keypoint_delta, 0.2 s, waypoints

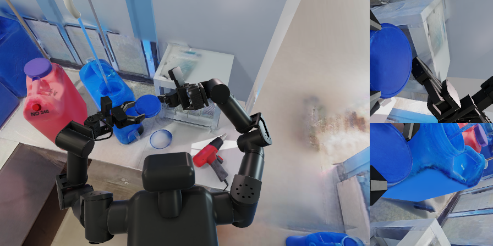R -112 809 625, -72 56 41, 63 26 74, 0. L -209 817 566, 78 25 57, 60 -1 -80, 79. Camera 1185, 0 85 52, 100 0 0

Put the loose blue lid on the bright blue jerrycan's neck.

R471449498496495499496496499 L478447508499498497510495493
